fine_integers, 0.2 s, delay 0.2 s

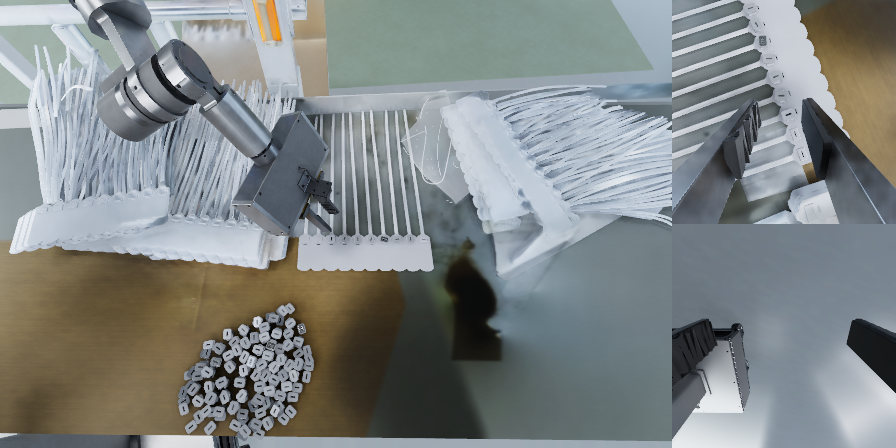R 416 -525 110, 1 0 -100, 0 -100 0, 96. L 612 223 79, 39 -31 -87, -63 -78 0, 30. Camera 555 -1 556, 13 40 -91, 94 -33 -1
41600,-52492,11030,-31385,-42,-200,9600,61249,22291,7933,27147,-9565,7222,2998

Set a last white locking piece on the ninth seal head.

done
